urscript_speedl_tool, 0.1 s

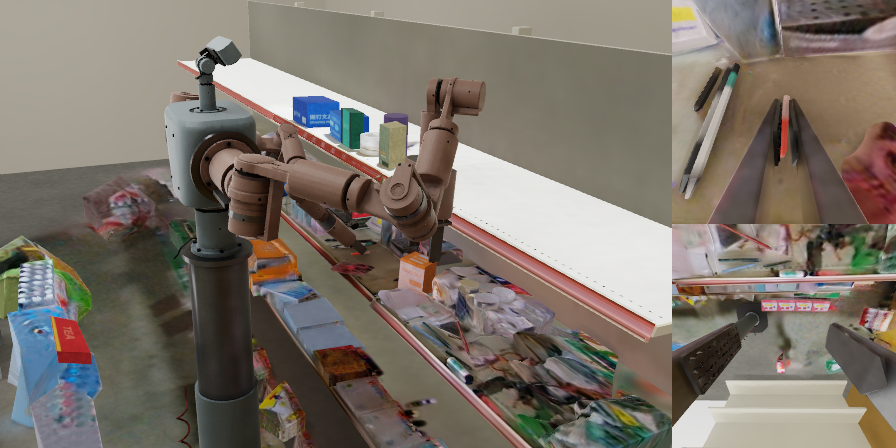R 185 540 1334, -2 100 0, 37 0 -93, 82. L 81 827 2034, 65 70 32, 38 7 -92, 6. Camera 852, 0 34 94, 100 0 0

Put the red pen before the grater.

speedl(in_tool([0.000, 0.000, 0.000, 0.00, 0.00, 0.00]), a=5) # right
rq_move(1) # right
speedl(in_tool([0.005, -0.002, -0.006, 0.00, 0.00, 0.00]), a=5) # left
rq_move(187) # left
